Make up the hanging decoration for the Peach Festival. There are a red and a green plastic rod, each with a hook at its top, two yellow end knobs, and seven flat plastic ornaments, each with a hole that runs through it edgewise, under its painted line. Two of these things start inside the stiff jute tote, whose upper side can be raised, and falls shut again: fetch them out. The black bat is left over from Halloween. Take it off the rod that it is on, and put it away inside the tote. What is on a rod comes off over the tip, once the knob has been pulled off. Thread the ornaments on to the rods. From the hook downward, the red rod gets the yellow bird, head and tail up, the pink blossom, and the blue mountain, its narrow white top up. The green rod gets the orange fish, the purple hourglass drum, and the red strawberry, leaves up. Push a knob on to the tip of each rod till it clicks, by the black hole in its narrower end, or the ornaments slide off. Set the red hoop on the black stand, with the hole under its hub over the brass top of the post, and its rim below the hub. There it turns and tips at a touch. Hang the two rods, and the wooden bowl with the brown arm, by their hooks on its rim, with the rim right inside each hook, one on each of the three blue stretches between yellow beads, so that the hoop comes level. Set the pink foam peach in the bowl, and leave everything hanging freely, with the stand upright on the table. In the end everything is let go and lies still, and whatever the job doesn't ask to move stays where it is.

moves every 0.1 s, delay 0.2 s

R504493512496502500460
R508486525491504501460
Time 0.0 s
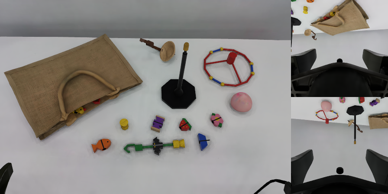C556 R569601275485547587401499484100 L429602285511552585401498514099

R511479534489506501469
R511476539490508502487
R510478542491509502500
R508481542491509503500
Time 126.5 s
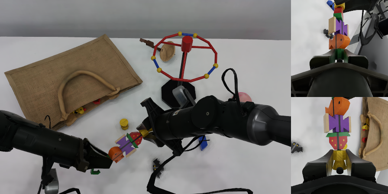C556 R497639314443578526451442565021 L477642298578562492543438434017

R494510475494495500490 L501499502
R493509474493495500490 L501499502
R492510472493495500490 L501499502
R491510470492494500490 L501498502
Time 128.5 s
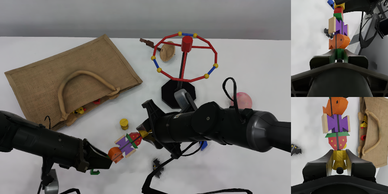C556 R497639314442576530456440567021 L477642298578563493543439434017

R499501495499498500517
R501500502 L498503497
R502500504 L497504498
R503500504 L497504498
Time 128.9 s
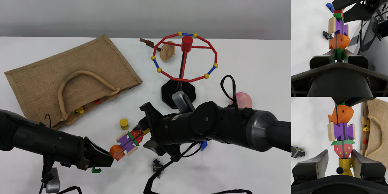C556 R496639311442577526453442567041 L478641299579561493542437434017

R503500504 L497504498
R513490500 L498504498
R522479496501501499500 L498504498
R524477495 L498503498
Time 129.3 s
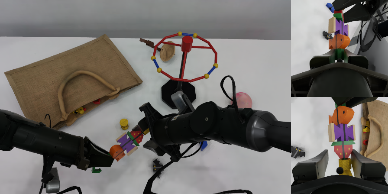C556 R496639311441577526453442566041 L478641299579561493542438434017

R533484498502499495500 L499502497
R540491500504497493500 L499501497
R539495503504498493500 L500501497
R540497503505497492500 L500501498
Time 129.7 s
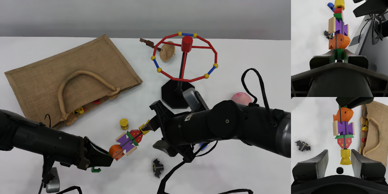C556 R502633308442577525452442566041 L477641300578562494543439434017

R543498503506496491500
R541498503506495491500
R542499503506495490500 L499494494504505500490
R544499504507495490500 L498489489508510500490
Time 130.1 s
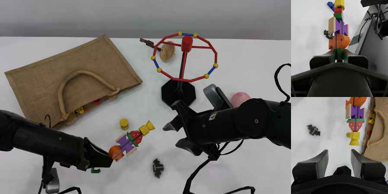C556 R516631308448581526444444561041 L477641299578562493543438434018

R541499503506495491500 L498487487509512500490
R527499503505497494500 L497486484510515500490
R514500503503498496500 L495486482512517501490
R507500503 L491489481513519504490
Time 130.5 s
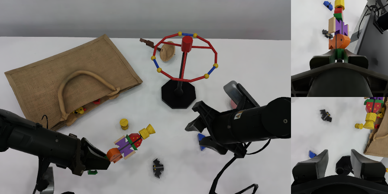C556 R528630308453584528436446555041 L476639297577563492539444427018

R505500503 L488493482513520506490
R504499504 L484498485513519509490
R504499504 L481500489513519510490
R503499503 L478502494513518512490
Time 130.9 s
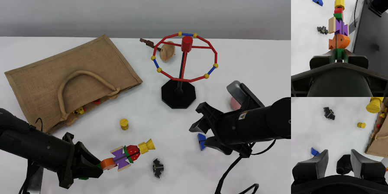C556 R530630308455585528433447553041 L472636291571569487524458412018

R502499502 L477503498514517513490
R501499502 L475505503514516514490
L473506508514515514490
L471506514515514515490
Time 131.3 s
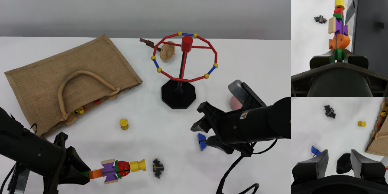C556 R531630308455585528433447553041 L466637289560578485512472405018

L471506518516513515490
L471505522517513516490
L471504525517513516490
L471501529517512516490
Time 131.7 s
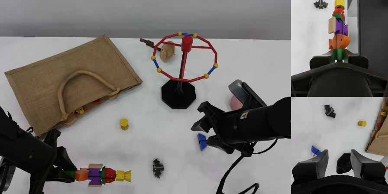C556 R531630308456585528433447553041 L456639291542590489498488401018

L471500532518512516490
L472497535518512515490
L473496537518513515490
L475493540519513515490
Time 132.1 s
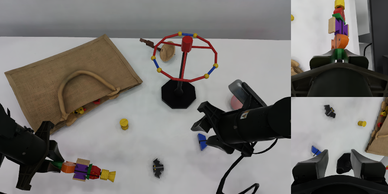C556 R531630308456585528433447553041 L447641297525597499484503401018

L477491541519514515490
L480490540518513514490
L484489537515512511490
L488490533513510509490
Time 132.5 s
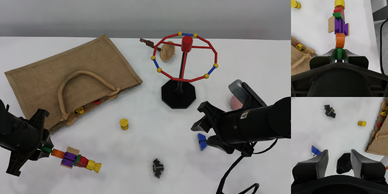C556 R531630308456585528433447553041 L440640306512599511471514405018

L494493524509507506490
L495494520508505505490
L497494519507505504490
L498493520507505504490
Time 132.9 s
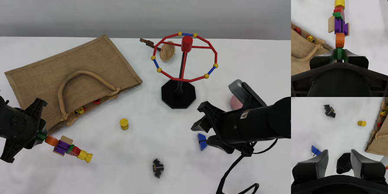C556 R531630308456585529433447553041 L435638314503597524458523412018

L498493520507505503490
L499493519507505503490
L499494518507504503490
L498494518506504503490
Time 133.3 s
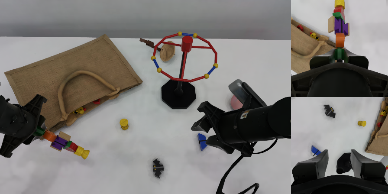C556 R531630308456585529433447553041 L434637318500596528453525415018

L499494517506504503490
L501495514505503501490
L502496511504502500490
L502497510503501500490
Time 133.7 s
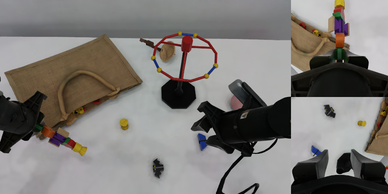C556 R531630308456585529433447553041 L432636320498595532449526418018

L502497509
L502497509
L502497508
L502498505
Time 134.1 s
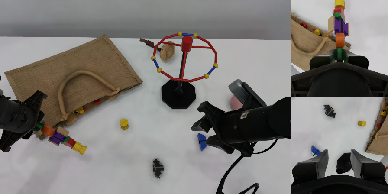C556 R531630308456585529433447553041 L433635321498594533449527419018

L501499502
hold
hold
R500499502501501500500 L497494512505505504490
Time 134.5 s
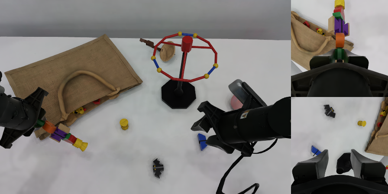C556 R531630308456585529433447553041 L433635323498594535448529420018

R501497504503502500500 L494489524510510508490
R501497504503502500500 L494483533514514511490
R500498502 L495481536515516512490
L498480535514516512490
R499500498 L500479534514517512490
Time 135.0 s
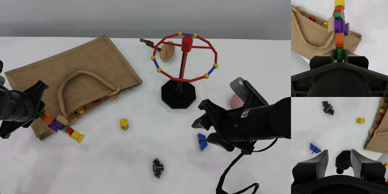C556 R532630310456584531434446552041 L432632329496590543440532426018

R499500498 L504479533514518512490
R499500497 L507479533514519512490
R499500498 L511480532513519512490
L514480532513519511490
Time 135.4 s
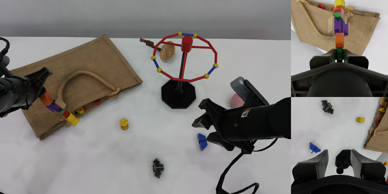C556 R532629310456584532434446552041 L432626340494582558425534444018

R500501498 L521480532513520509490
L526481531513520506490
L521486521509514503490
L523489518507515503490
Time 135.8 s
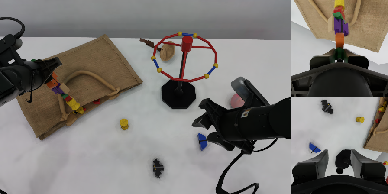C556 R532629310456584533434446552041 L438620351500570571410531470018

R500502499 L526490519507517503490
L531491520508521505490
L533491518509522506490
L533492516509522507490
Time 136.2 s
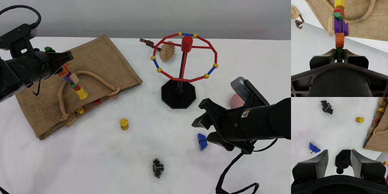C556 R532629310456584533434446552041 L446617358512564576405529490018

L533492515509522507490
L534493515510522507490
L534494514510522507490
L535495512511522506490
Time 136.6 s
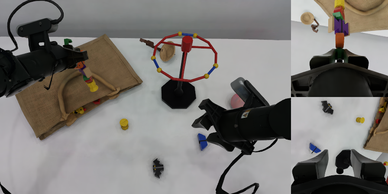C556 R532629310456584532434446552041 L456616363526558577404522516018

L536496510511522506490
L537498508511523505490
L537499506510522504490
L538503501509523504490
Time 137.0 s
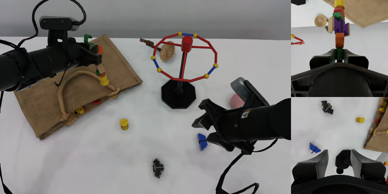C556 R532629310456584532434446552041 L466616366539554575409513539018

L538506497508524504490
L538509492506524503490
L538512489505525503490
L536514485504525502490
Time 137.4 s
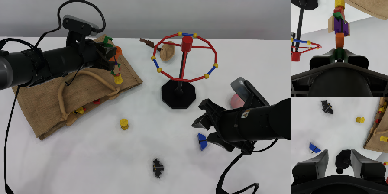C556 R532629310456584532434446552041 L480619366558549565423505564018

L534516483503524502490
L523510487502517501490
L519508488501514500490
L516507488501513500490
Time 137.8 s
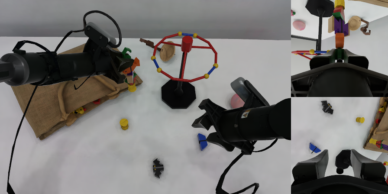C556 R532629310456584532434446552041 L491626361572550549443502582018

L516508488501512499490
L514507490501510499490
L512504495501507499490
L510502499501504499490
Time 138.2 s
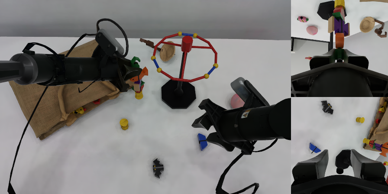C556 R532629310456584532434446552041 L496630357578550538456502590018

L510501501
L509500502
L508500502501501499490
L507500504
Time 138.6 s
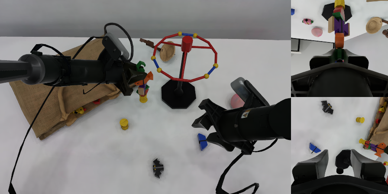C556 R532629310456584532434446552041 L499632356580550533460502592018

L506499504
L504498504
L502496504
L501495504
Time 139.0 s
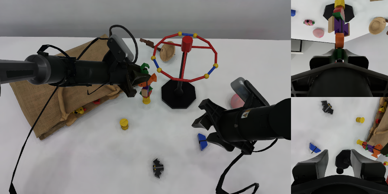C556 R532629310456584532434446552041 L501634356580551531462502593018

L500495504
L500495503
L499496503
L499497502
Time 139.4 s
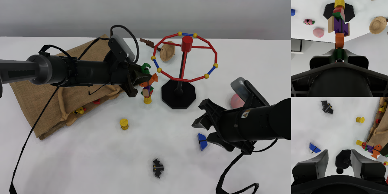C556 R532629310456584532434446552041 L502634356581550532462502593018

L499498501
hold
hold
hold
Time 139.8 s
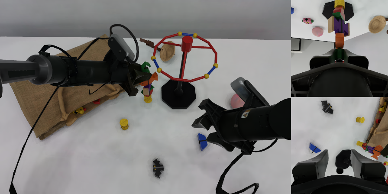C556 R532629310456584532434446552041 L502634356581549533461502592018

hold
L502497499
L503495498
L506496499
L509497501
L510499503
